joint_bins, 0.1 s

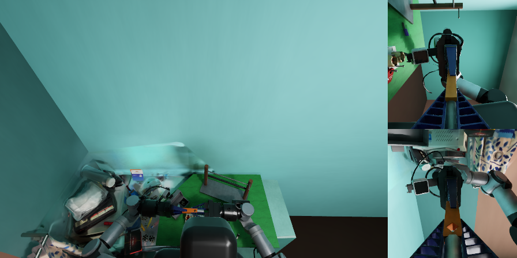R joints -21 -29 18 -93 -124 66 1, 321 33 259, 1 100 1, -100 1 -1, 22. L joints -25 56 -29 -89 151 68 102, 322 72 259, 0 -100 0, 0 0 100, 14. Camera -65 0 1267, 71 3 -71, 2 -100 -2

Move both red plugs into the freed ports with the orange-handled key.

128 128 128 128 128 128 128 0 128 128 128 128 128 128 128 98
